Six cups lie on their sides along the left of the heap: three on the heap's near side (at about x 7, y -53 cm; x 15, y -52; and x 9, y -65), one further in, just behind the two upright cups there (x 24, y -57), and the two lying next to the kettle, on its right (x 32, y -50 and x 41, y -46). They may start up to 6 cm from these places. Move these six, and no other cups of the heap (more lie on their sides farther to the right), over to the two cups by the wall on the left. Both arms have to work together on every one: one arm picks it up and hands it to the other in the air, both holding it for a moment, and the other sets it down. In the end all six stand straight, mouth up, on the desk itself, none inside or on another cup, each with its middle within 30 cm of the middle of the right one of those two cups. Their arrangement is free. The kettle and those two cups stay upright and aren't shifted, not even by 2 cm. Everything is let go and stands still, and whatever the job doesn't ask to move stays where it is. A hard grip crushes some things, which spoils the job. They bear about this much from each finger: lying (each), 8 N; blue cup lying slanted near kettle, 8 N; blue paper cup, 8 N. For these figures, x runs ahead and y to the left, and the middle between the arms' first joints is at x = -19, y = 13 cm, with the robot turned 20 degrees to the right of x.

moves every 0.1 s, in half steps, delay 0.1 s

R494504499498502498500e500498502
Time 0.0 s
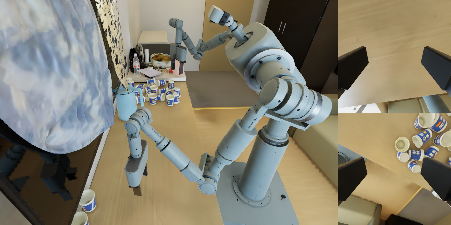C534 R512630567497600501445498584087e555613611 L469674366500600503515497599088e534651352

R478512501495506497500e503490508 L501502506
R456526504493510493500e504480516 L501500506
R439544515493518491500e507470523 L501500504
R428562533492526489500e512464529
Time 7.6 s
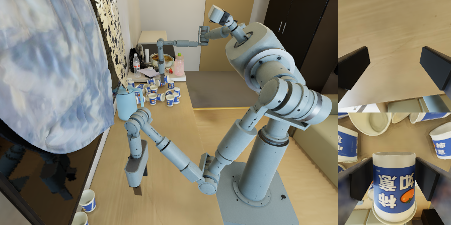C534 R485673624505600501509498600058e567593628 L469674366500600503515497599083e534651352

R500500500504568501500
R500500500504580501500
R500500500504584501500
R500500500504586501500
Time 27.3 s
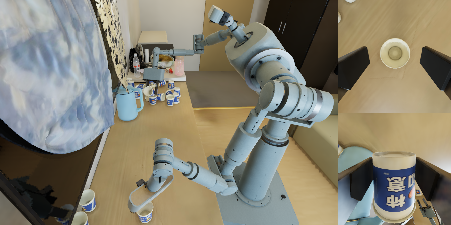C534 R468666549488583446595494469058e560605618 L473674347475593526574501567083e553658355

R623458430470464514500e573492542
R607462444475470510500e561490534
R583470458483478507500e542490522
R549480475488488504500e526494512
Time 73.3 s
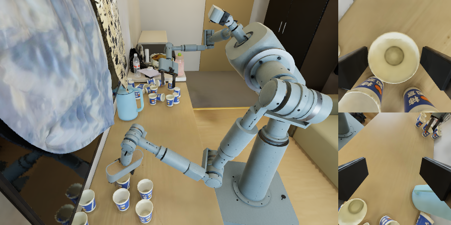C534 R497647544498567426417457463084e580599630 L443687385475593528574500567083e540654360

L502480498e495498480
L508482499e501502478
L516480496
L516480498
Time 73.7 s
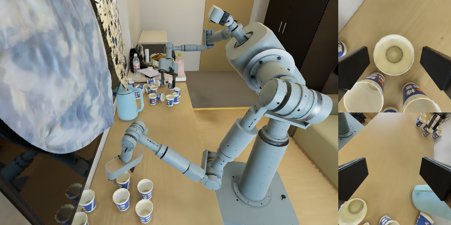C534 R497647544498567426417457463084e580599630 L445682384475593528574500567083e539654358

L514482498
L514484498
L512486498
L510488499
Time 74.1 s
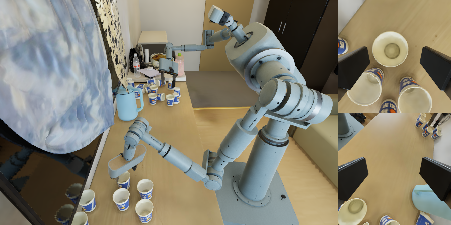C534 R497647544498567426417457463084e580599630 L447679384475593528574500567083e540654358

L510488499e505502489
L506492499e504502487
L506494499
L508492499
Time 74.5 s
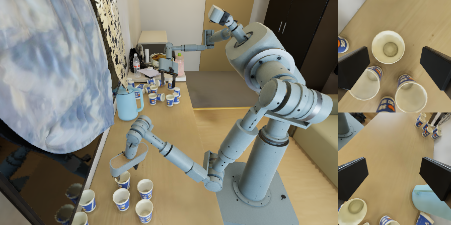C534 R497647544498567426417457463084e580599630 L449677384475593528574500567083e540654356

L508492499
L506492499
L506494499
L506494499
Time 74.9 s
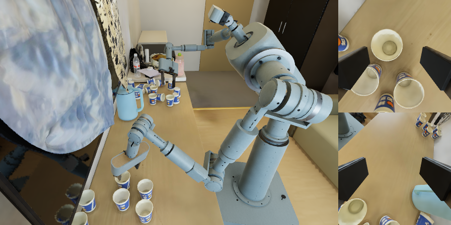C534 R497647544498567426417457463084e580599630 L451675383475593528574500567083e540654356

L506494499
L504496501
L504496501
L504496499
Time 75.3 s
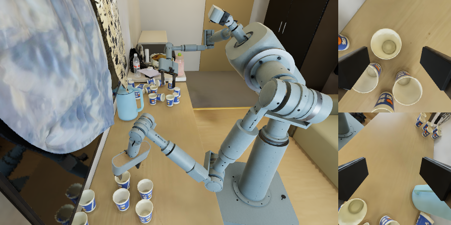C534 R497647544498567426417457463084e580599630 L452674383475593528574500567083e541654356

L504496499
L504496499
hold
L502498500
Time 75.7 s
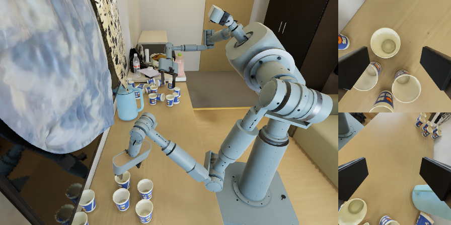C534 R497647544498567426417457463084e580599630 L452674383475593528574500567083e541654356

L504496499
L504496499
L502496502
L502496502
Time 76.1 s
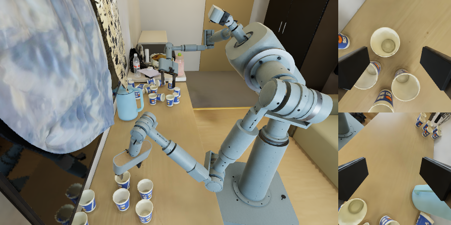C534 R497647544498567426417457463084e580599630 L453673383475593527574500567083e541654356

L504496499
L504498499
hold
hold
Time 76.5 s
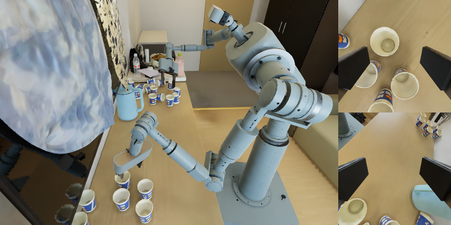C534 R497647544498567426417457463084e580599630 L454672382475593527574500567083e541654356

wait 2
R497512507504496501500e496500499
R489540524515488508500e483496494
R479574548529480516500e471490492
R472596573541470518500e458484490
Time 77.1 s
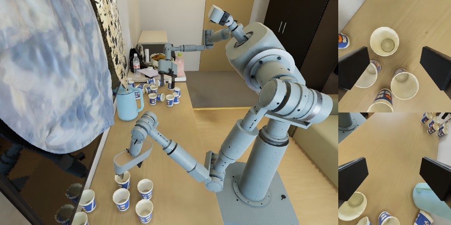C534 R494655549499575434424457452084e576598629 L454672382475593527574500567083e541655356

R468604600551462517500e447478485
R465594618555456516500e445470484
R468576630554456512500e447466485
R472552629551460507500e456466486
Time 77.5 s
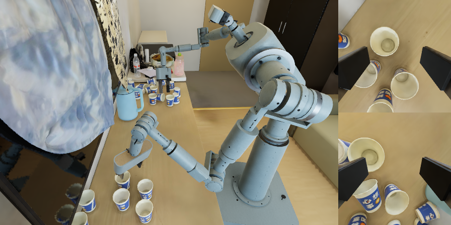C534 R488676574505595469449476417084e567593627 L454672382475593527574500567083e541655356

R478530610541468502500e464470489
R483510567524480501500e477480493
R493502523510494501500e492492497
R499500504
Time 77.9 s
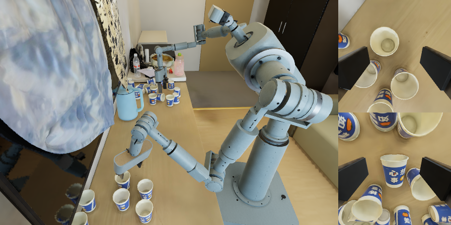C534 R485680590507599490463493407084e561589625 L454672382475593527574500567083e541655356

hold
hold
hold
R500506500
R500512498
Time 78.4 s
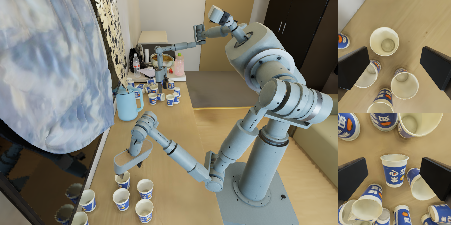C534 R485680590507599490463493407084e561589625 L454672382475593527574500567083e541655356

R502516498
R502516498
R502522498
R504526497
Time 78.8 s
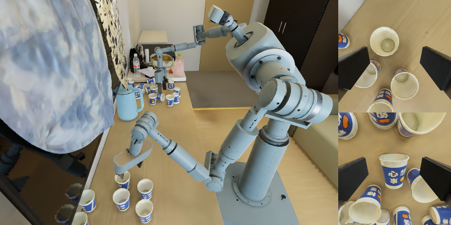C534 R484683589506599490463493408084e561590625 L454672382475593527574500567083e541655356

R504528497
R504528497
R504528497
R504528497
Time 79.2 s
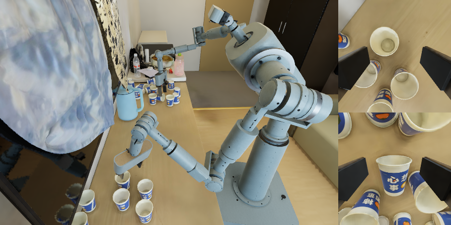C534 R485688589506599490463493408084e561592624 L454672382475593527574500567083e541655356

R502526498
R501526496
R503528495
R504528497
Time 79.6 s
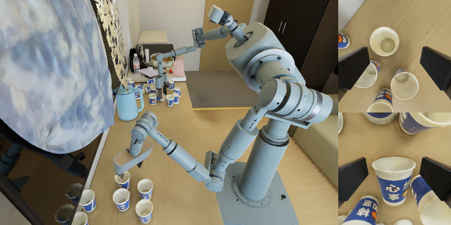C534 R485695588506599490463493408084e561595623 L454672382475593527574500567083e541655356

R502522498
R502514498
R502506498500498500483
R502502500500498500483
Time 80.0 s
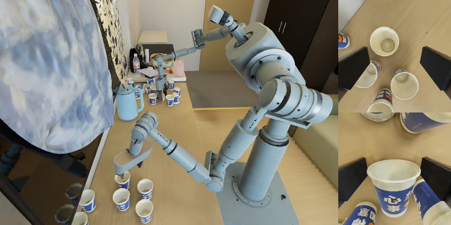C534 R486698588506599490463493407073e560596622 L454672382475593527574500567083e541655356

R500500500500500500493
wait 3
R500494502
R500486502
R503466506
